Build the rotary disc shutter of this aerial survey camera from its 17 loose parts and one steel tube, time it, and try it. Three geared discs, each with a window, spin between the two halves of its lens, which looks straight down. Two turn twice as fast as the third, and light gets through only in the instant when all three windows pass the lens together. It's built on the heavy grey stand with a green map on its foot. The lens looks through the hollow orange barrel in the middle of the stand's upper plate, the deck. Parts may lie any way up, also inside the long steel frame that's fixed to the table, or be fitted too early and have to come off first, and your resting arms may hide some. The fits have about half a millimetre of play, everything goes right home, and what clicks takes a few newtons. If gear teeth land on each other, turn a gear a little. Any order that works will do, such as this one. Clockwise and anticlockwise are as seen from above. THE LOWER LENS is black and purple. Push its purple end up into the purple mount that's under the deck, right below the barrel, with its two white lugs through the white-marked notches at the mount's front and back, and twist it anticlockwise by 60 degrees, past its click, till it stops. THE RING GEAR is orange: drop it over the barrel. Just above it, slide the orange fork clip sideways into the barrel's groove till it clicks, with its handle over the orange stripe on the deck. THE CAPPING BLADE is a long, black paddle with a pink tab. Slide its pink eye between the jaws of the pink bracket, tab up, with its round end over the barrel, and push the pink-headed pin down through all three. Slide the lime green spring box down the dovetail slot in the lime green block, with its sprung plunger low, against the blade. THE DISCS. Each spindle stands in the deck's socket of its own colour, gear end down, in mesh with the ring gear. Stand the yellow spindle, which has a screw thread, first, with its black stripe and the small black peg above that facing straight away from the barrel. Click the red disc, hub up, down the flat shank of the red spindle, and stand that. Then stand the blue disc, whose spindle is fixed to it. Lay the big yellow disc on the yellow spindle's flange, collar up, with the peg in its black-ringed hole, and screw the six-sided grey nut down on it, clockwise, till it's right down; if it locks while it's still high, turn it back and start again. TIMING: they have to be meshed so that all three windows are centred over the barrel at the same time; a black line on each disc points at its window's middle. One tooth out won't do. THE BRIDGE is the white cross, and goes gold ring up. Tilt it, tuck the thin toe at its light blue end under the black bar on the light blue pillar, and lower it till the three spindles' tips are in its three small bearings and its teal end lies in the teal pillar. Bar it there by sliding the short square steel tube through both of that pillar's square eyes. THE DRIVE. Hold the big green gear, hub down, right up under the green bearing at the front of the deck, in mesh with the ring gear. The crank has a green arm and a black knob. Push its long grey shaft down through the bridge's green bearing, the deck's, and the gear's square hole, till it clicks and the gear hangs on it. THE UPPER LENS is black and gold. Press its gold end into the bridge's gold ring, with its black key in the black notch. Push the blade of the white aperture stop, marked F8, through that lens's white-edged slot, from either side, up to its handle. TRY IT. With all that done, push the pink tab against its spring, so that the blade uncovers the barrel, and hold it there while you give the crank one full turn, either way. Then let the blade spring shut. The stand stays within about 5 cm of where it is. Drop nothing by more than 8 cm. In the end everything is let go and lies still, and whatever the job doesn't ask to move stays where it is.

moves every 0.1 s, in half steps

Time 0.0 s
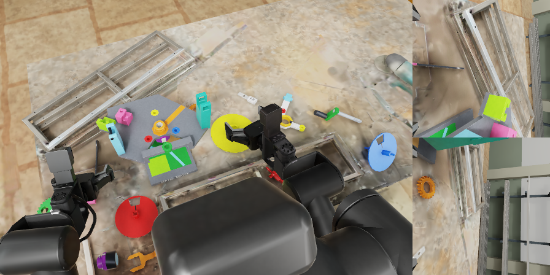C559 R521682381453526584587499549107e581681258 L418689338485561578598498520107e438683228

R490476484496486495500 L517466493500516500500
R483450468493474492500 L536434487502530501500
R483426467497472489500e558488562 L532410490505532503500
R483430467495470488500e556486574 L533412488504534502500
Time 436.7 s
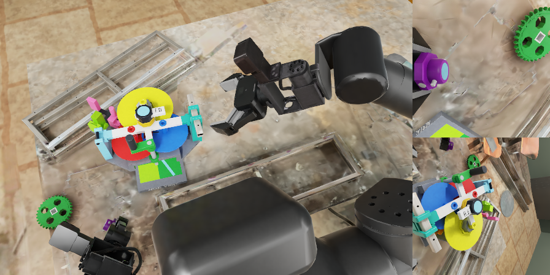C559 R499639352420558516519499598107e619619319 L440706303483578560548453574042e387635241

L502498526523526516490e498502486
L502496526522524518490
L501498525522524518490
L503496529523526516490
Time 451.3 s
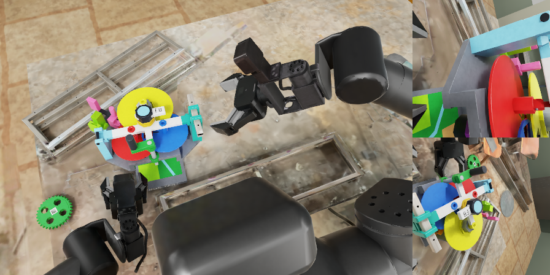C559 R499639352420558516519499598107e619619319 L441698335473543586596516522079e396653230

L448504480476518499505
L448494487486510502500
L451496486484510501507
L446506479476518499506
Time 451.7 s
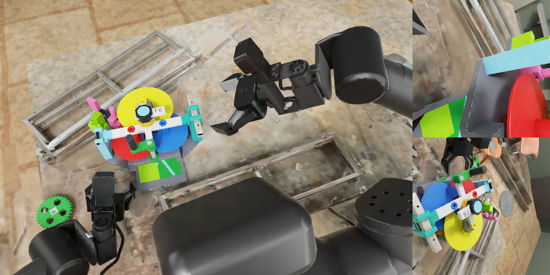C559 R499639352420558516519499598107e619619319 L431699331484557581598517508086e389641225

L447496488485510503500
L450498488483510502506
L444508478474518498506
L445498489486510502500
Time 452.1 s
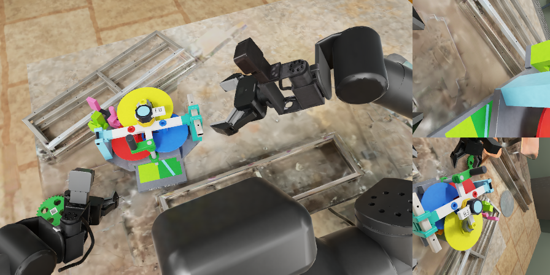C559 R499639352420558516519499598107e619619319 L421701327492568572598517495094e385630221

L446500490485510503507
L444512478473518500506
L446502490484508501500
L448500491484508501506
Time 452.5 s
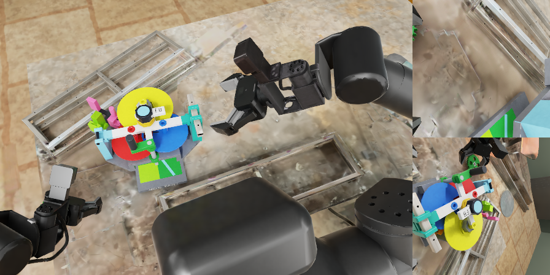C559 R499639352420558516519499598107e619619319 L412703323499579562597515483101e384624219

L446512479473518500505
L424508481472518501505
L432510483475516501500
L458504494486508502500
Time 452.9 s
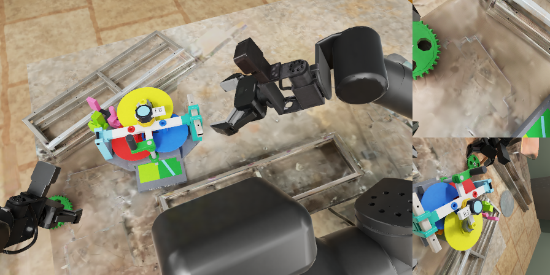C559 R499639352420558516519499598107e619619319 L400706318506589545594510468106e384623221

L469504495487508500500
L469508491482514500500
L463508492484510501500
L479506496489506499500
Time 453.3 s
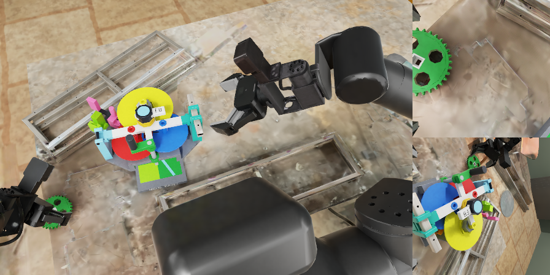C559 R499639352420558516519499598107e619619319 L394707316510594534591505460106e384624224

L482506495491506500500e497494514
L485506494491506500500e499494515
L483504498491506500500
L486504497491506500500
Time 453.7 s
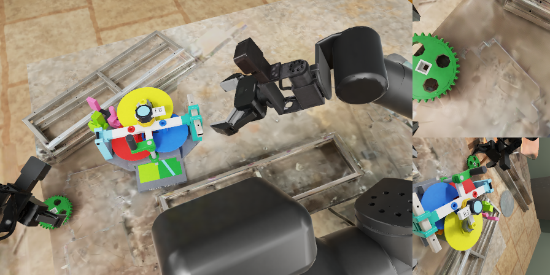C559 R499639352420558516519499598107e619619319 L391709315512596527589502455106e383624227

L487506495493504501500
L487504495493504501500
L487504495491504500500
L493502501
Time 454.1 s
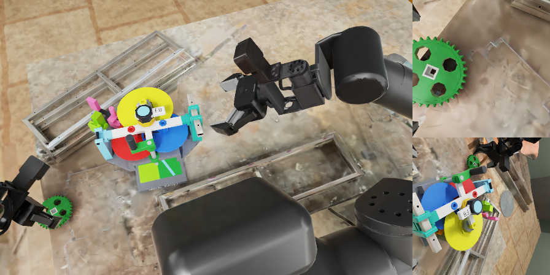C559 R499639352420558516519499598107e619619319 L388710314512597521588499452106e383625229

hold
hold
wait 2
L504518505503500499500
L512532508
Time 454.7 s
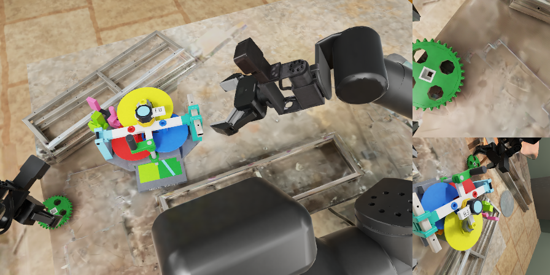C559 R499639352420558516519499598107e619619319 L389711315512597522588500452106e384626230

L512528504
L509524505
L503524506502500501500
L504522502
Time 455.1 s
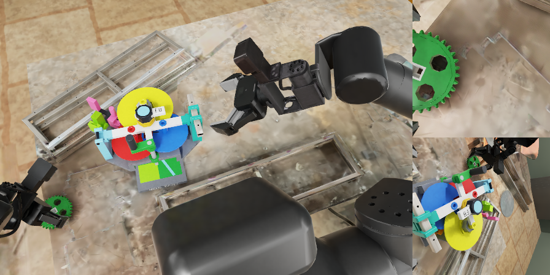C559 R499639352420558516519499598107e619619319 L390716316512597522588500452106e384628232

L504516502
L503516504
L502516505
L501516503
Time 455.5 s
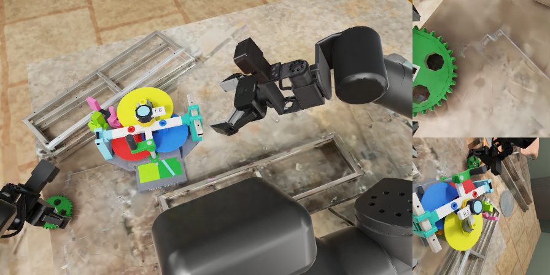C559 R499639352420558516519499598107e619619319 L390719317512597522588500452106e384629232

L501510503
L502508501
L501510503
L501508503500500500460
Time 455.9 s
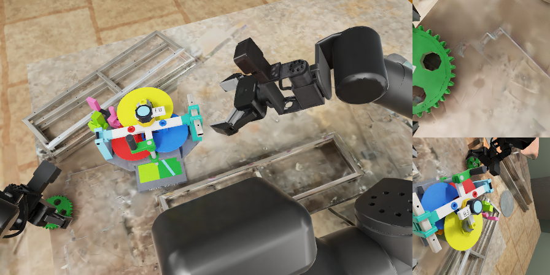C559 R499639352420558516519499598107e619619319 L391721317512597522588500452103e385630233

L500504500500500500460
L500500500502500501460
L500500500502500501460
L500500500500500500460
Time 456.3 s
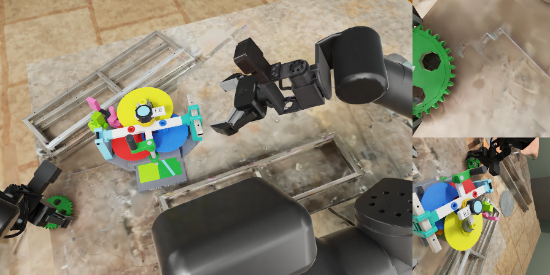C559 R499639352420558516519499598107e619619319 L391721317512597523588500452100e385630233

hold
hold
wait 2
R482510479488502501488 L500482500
R460520459477504501488 L500464500
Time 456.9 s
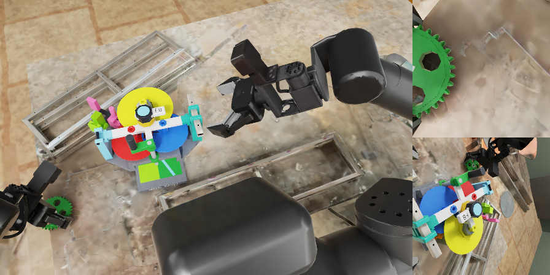C559 R496640349420559514521505598101e617621321 L391720316512597522588500452100e385630233

R457520457477502501490 L500456504
R457518457478504502485 L516460504508512502490
R454520454476504503487 L534464500512522502490
R456520455478502504491 L538470497511522501490
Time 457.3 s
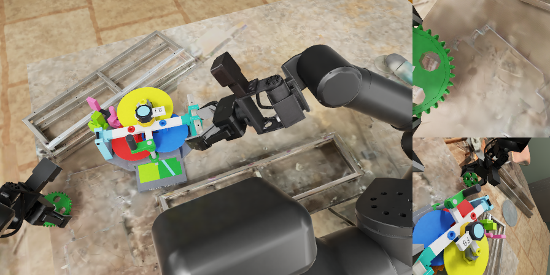C559 R487644339419559507523521595083e609627326 L395712317513596526583503445100e384626229

R457522457477504501485 L534470495510520503490
R454524454474504502487 L535466498512522504490
R456522455476504503491 L532468499512522504490
R458524456477504501485 L532470499512522504490
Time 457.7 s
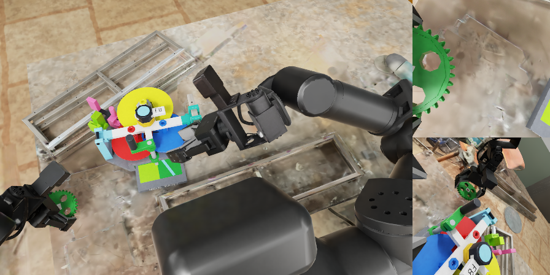C559 R478648331418558500526537589068e602634329 L401706316515594531574510433100e383623224

R453524451474504502487 L533466497512524502490
R457522453476502503492e460550499 L533468497511522501490
R457524453476504503485e459552497 L529468497510522503490
R453524451474506502487 L533466497512524504490
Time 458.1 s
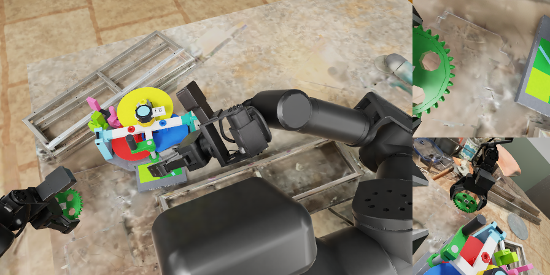C559 R468652322417555493528553580050e594643329 L407700315519592535561517423100e383620219

R458524451475502501491 L530466498512522504490
R458522451476502503493 L530466498510522503490
R454524454474504502494 L532464499512524502490
R457524453475504501500 L530468498512522502490
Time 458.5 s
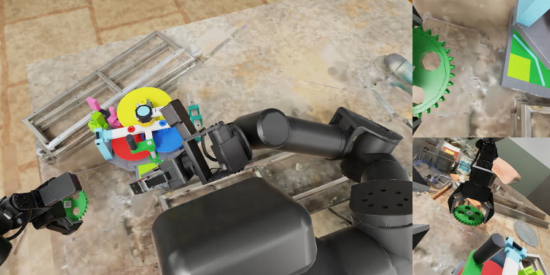C559 R459656312415551486529566569041e586652327 L413693315523589539548525416100e384617215

R457522453477504501500 L529468497510520503490
R454524449474504502500 L530466498512522504490
R459524454476504503500 L528466499512522504490
R479516476487502500500 L531462496513526505490
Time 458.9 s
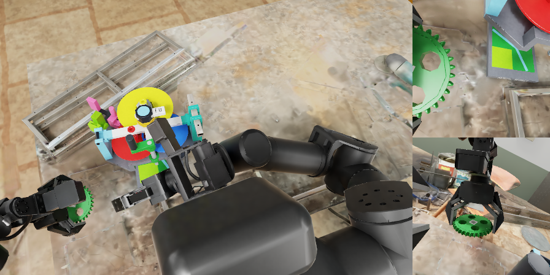C559 R451660303414547480529577557040e579660323 L419687314528587542533532411100e384614212

R495508493 L539454498516530504490
Re497508492 L542454497516532504490
Re499508493 L540456496518532505490
L541458494518532505490
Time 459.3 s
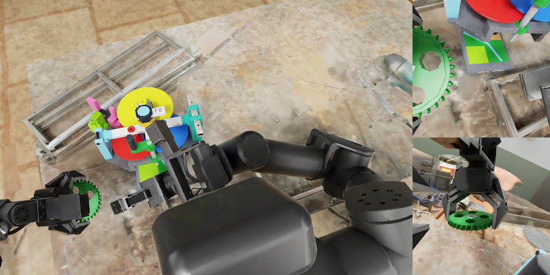C559 R450660302414547479529577556040e578661322 L428678313535582545511544411100e385612209

L539458493516532504490
L539462495516532504490
L536466496517532507490
L522478498510520503490
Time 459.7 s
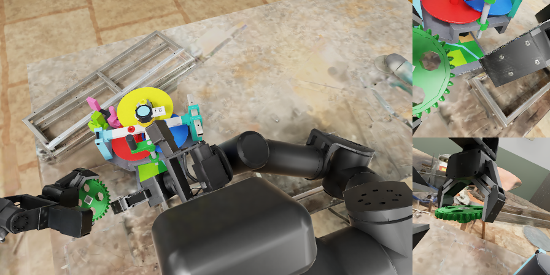C559 R450660303414547479529577556040e578661322 L435672311543579544490553416100e385611208

L519482498508516502490
L522482498510518503490
L522482496512520504490
L514488498508512502490
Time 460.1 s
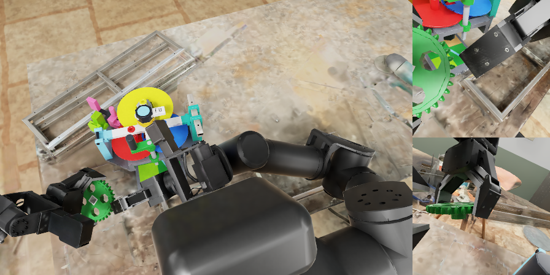C559 R450661303414547480529577556040e578661322 L439669310547577543479557421100e385611208

L511490501506510501490
L513490500506512501490
L513490500506510501490
L512490499506510501490
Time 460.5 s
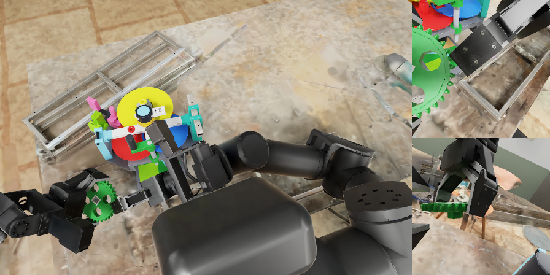C559 R450661303414547480529577556040e578661322 L442668310549576543473560424100e385611209

L514490498508512502490
L512490499508510502490
L506494501504506502490
L503496504
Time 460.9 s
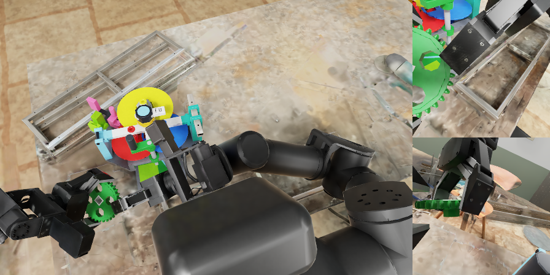C559 R450661303414547480529577556040e578661322 L444667309551575542469562428100e385611209

L501496503
hold
hold
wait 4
R488502494499502502483
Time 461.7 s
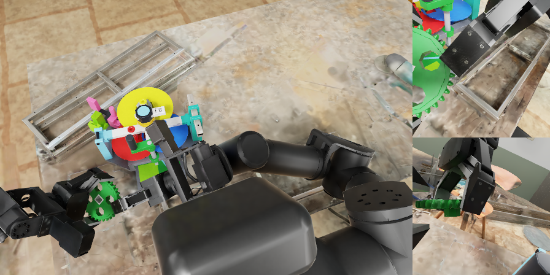C559 R450661303414547480529577556040e578661322 L444666310551575542468562428100e385612210

R474506489498502504483
R472510485498500504486
R474510489499500502494
R486506493
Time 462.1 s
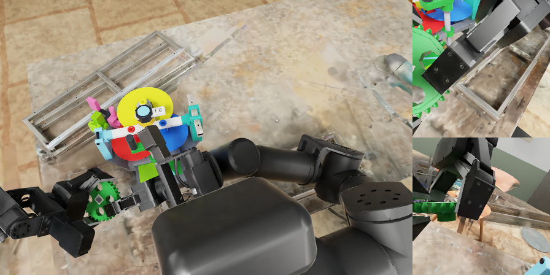C559 R445662301413546480528578556021e573664321 L444666310551575542468562428100e385612210

R487506495
R484508496
R483506493
R490502497
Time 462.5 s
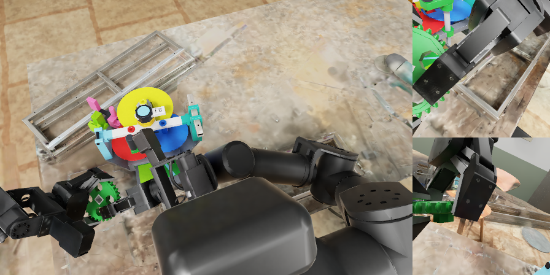C559 R443664300413546480529578556021e571665320 L444666310551575542468562428100e385612210

R492502498
R488504498
R487504495
R488504496
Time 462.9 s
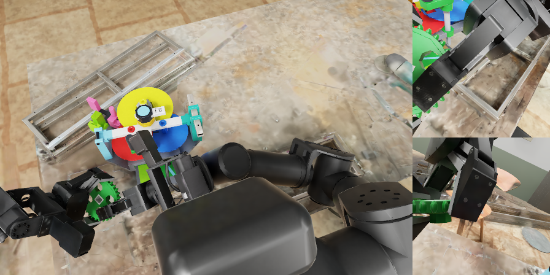C559 R441665300413546480529578556021e569665320 L444666310551575542468562428100e385612210

R492500498
R496498500
hold
hold
hold
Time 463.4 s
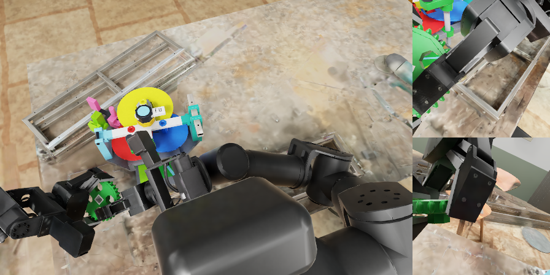C559 R440665300413546480529578556021e569665320 L444666310551575542468562428100e385612210

R498498499500500500479
R499498497500500500479
R501500498500500500487
R500500500500500500487
R500500500500500500487
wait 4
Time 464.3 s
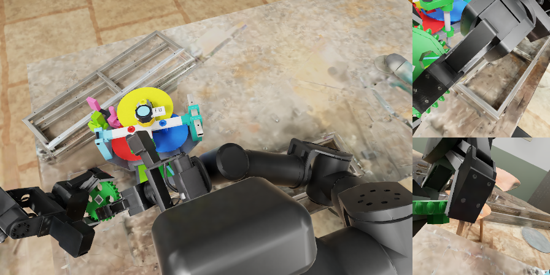C559 R440665300413546481529578556014e569665320 L444666310551575542468562428100e385612210

L500500500500500500514
L500500500500500500508
L500500500500500500506
hold
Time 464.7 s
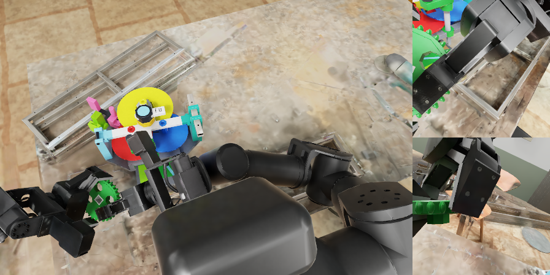C559 R440665299413546480529578556014e569665320 L444666310551575542468562428106e385611209

hold
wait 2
L488486492
L480470483
L472464481
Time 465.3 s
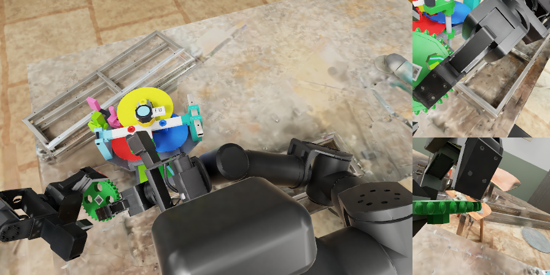C559 R440665299413546480529578556014e569665320 L442662307551575542468562428107e386609206

L472464481
L471464483
L471464483
L482480491
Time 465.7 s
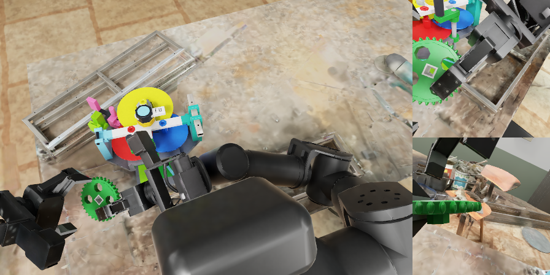C559 R440665299413546480529578556014e569665320 L436655303551575542468562428107e388606201

L492494498
hold
hold
R510514485483500502490
R520528470467500503490
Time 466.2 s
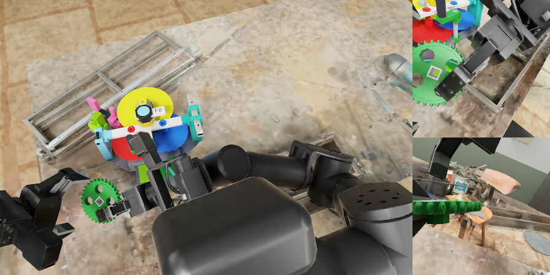C559 R441666297413543477527583549014e571667318 L436655303551575542468562428107e388606202

R525538473462502503490 L516490522486494493484
R524534481463506506490 L532478542471490487484
R524536492463510506490 L537470555470490484473
R526538498463512506490 L528468559472490485482
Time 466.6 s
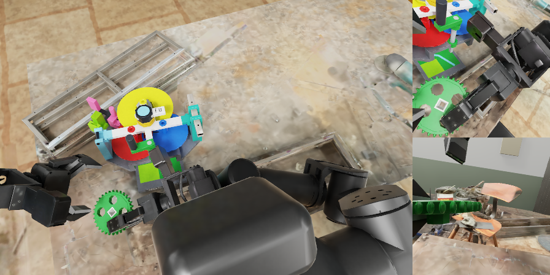C559 R445672294410533471524593528014e579671311 L441652310555577532478550417086e384611212

R528540510463514506490 L521468563471490487475
R530542516466518505490 L521468565469490486483
R534546529470522505490 L518472566470490484476
R538548535471524508490 L516476565470488484484
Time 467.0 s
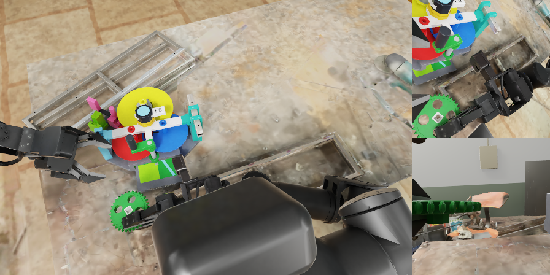C559 R452680298405519477520598500014e589672301 L445646324562577516490528404054e383618235

R534546551481524506490 L514484552472490488483
R530542556488522505490 L513490540478492491491
R527538561494522508490e520502470 L513496536478492491495e511492553
R516528538496514503490e510504476 L509498522488496494500e506490532
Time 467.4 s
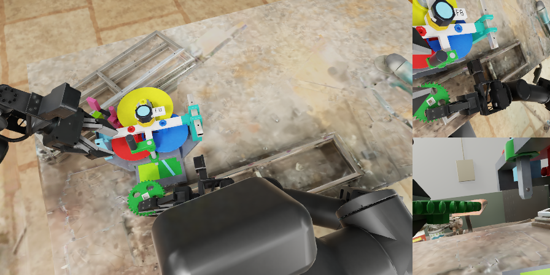C559 R457687310401513491514598489014e596672295 L447643332567574508497513401041e385619248

R519524537499512502490 L506502519487496495500
R525520551501516507490 L511506522481494493500
R530530559502518505490 L517506524480494492500
R521524538501512503490 L510504516485496494500
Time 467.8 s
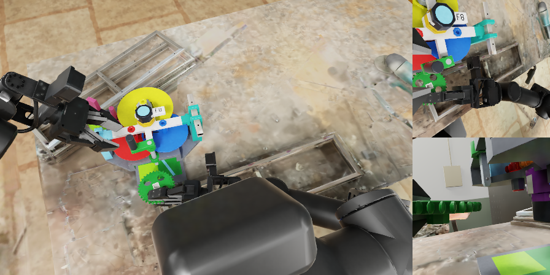C559 R462691319400508501508599489014e598672293 L449644336570571501501501400041e387619255

R508510533504506505490 L504502509495498497500
R499500538508504506490 L501502503
R496496538508504506490
R496494529506502505490
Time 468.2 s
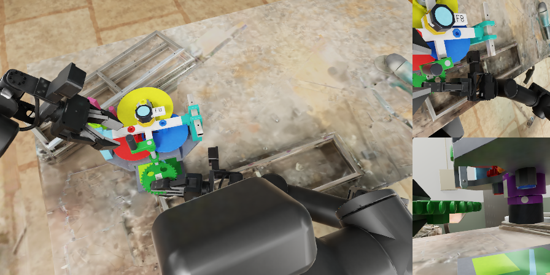C559 R462691326400504504504600493014e597672295 L449644337570571501502499400041e387619256

R498498521505500503490
R497496519505502503490
R496496516505502503490
R497498514503502504490
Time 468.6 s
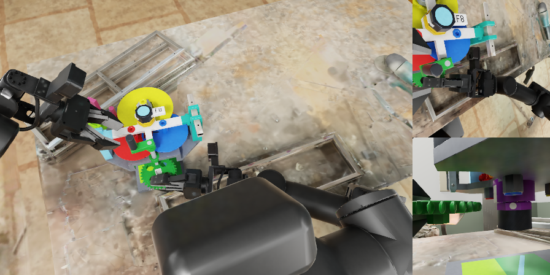C559 R461691329400502505502600496014e595672296 L449644337571571501502499400041e387619256

R498498517503502504490
R499498515505500503490
R499498511
R498498504e494504495
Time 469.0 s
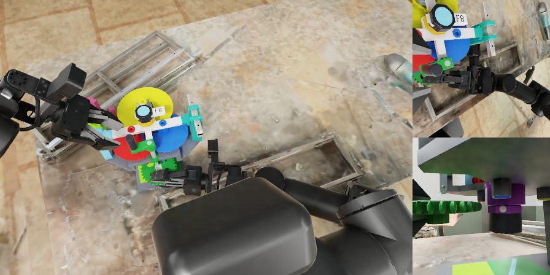C559 R461690332400501506501600499014e595672297 L449644337571571501502499400041e387619256

Re496506491
hold
hold
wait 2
R498500504 L509510500
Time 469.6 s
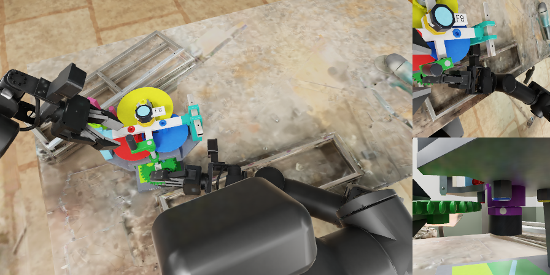C559 R461690332400500506500600499014e594672296 L450644337571571501502499400041e387619256

R495498506499500502490 L517518502
R496496507 L521520499500500500495
R498496504 L517514498500500500495
L513512498
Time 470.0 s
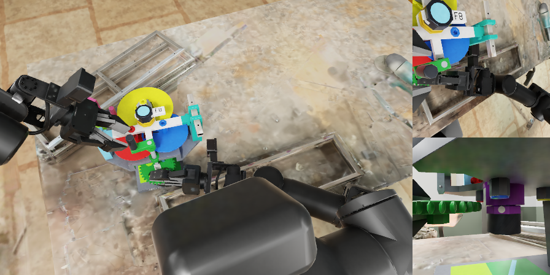C559 R461691332400500506500600499014e593673296 L453648337571571502503499400037e388621257

L510506498
L510506498
L510508498
L512512499
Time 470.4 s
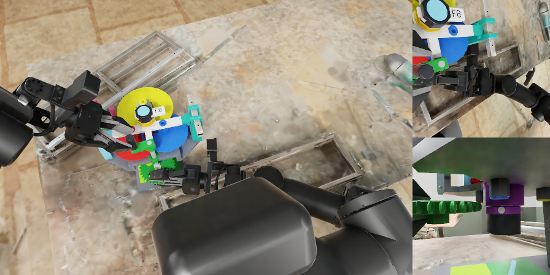C559 R460690332400500506500600499014e593673297 L454649337571571502503499400037e388621257

L512510499
L507506499
hold
hold
hold
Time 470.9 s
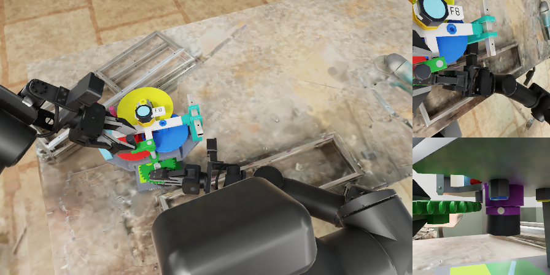C559 R460690333400500506500600499014e593673297 L456650337571571501503499400037e388622258

L500500500501502503463
L501500498499502502463
L501498498500500500477
L500498500500500500482
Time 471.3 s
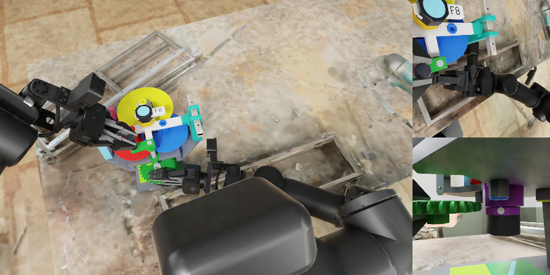C559 R460690333400500506500600499014e593673297 L456651337570571501502499400019e388622258

L500498500500500500482
L500500500500500500482
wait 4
R500496500
R500494500
R500492500
R500490500
R500490500
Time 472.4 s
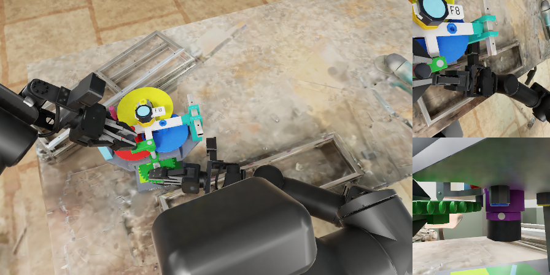C559 R460688332400499506499600498014e593673297 L456651337570571501502499400019e388622258

R500490500
R502490501
R502490501
R502496501
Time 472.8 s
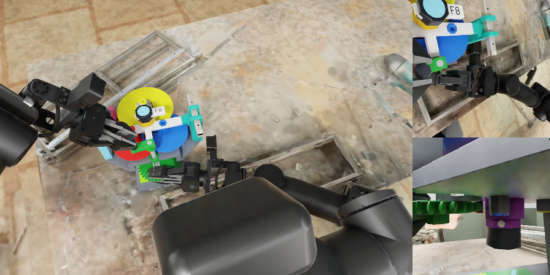C559 R460686333400499506499600499014e594672297 L456651337570571501502499400019e388622258

hold
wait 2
R500496500
R500492500
R500488500504500500490
